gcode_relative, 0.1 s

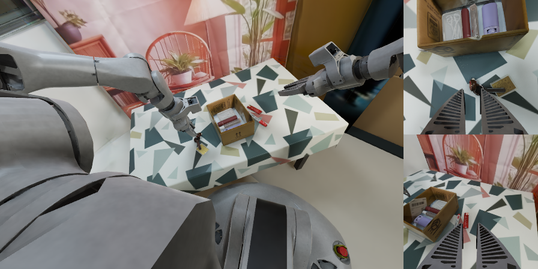R 605 2 173, 39 66 -64, 86 -51 0, 30. L 424 363 65, 26 -3 -97, -82 -54 -20, 34. Base. Head 25 54. Camera 29 48 643, 51 36 -78, 32 -92 -22

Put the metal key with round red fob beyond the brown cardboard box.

T1 G91 G1 X0.0 Y0.0 Z0.0 A0.0 B0.0 C0.0 S29.8
T2 G91 G1 X0.1 Y-0.2 Z-1.1 A-0.1 B-0.1 C0.2 S29.4
